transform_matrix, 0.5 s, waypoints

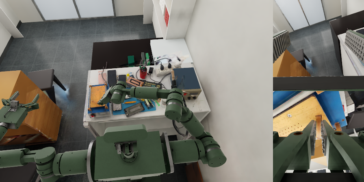R 408 201 153, 17 54 -83, -90 43 9, 8. L 340 511 444, 94 1 -35, -10 -95 -29, 85. Camera -123 -32 1125, 53 -4 -85, -9 -100 -1
right matrix: -0.403 -0.899 0.170 0.408 -0.728 0.427 0.537 0.201 -0.555 0.092 -0.827 0.153; gripper: 0.008
left matrix: 0.340 -0.099 0.935 0.340 -0.303 -0.953 0.009 0.511 0.890 -0.286 -0.354 0.444; gripper: 0.085

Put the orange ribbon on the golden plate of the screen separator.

right matrix: -0.403 -0.899 0.170 0.408 -0.727 0.428 0.537 0.201 -0.555 0.093 -0.827 0.142; gripper: 0.000
